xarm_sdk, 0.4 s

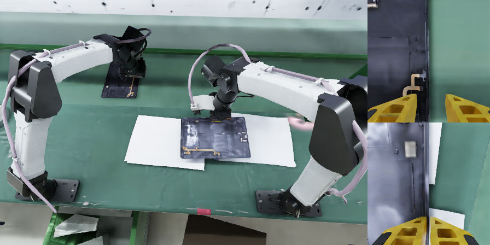R 280 -161 64, -3 11 -99, 100 4 -2, 2. L 496 166 33, 40 2 -92, 0 -100 -2, 25. Camera -18 -70 653, 41 3 -91, 5 -100 -1
right.set_servo_cartesian([279.9, -160.6, 64.3, -178.6, -6.6, 92.3])
right.set_gripper_position(14)
left.set_servo_cartesian([495.6, 166.3, 33.1, -178.9, -23.5, -0.5])
left.set_gripper_position(228)

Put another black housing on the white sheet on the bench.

right.set_servo_cartesian([278.9, -31.5, 73.4, -180.4, -9.2, 87.2])
right.set_gripper_position(0)
left.set_servo_cartesian([495.5, 166.5, 33.1, -178.8, -23.5, -0.5])
left.set_gripper_position(232)
